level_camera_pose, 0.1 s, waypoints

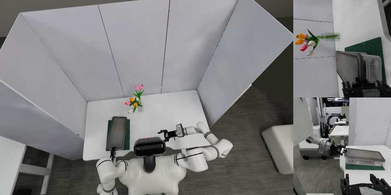R 78 1231 351, -90 43 -7, -8 -1 100, 60. L -314 1380 290, 5 35 94, -1 94 -35, 13. Camera 1469, -2 86 50, 100 2 0
R520808338410543493492499600060 L422845323505535594499594465013

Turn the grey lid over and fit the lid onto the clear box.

R520808338410543494493499600061 L422845323505535594499594465025
